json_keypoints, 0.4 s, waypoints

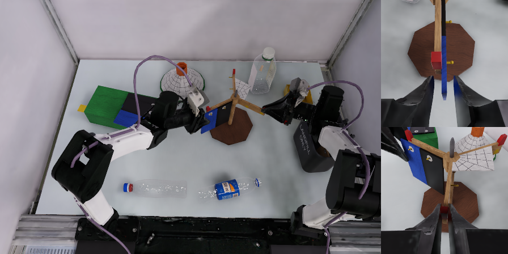R 361 -206 201, 40 91 -11, 92 -40 0, 9. L 353 -8 154, 47 -82 -33, -87 -49 -1, 22. Camera -180 27 983, 51 2 -86, 2 -100 -1
{"right": {"points": [312.9, -315.3, 213.3, 347.5, -200.1, 200.6, 374.3, -211.9, 200.5]}, "left": {"points": [297.4, 90.8, 193.0, 334.9, -18.2, 153.6, 371.5, 2.4, 154.0]}}

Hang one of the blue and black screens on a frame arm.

{"right": {"points": [312.4, -314.3, 213.5, 330.3, -191.8, 201.0, 390.9, -218.5, 201.1]}, "left": {"points": [296.2, 91.8, 191.1, 333.0, -17.0, 150.3, 370.0, 3.8, 150.4]}}
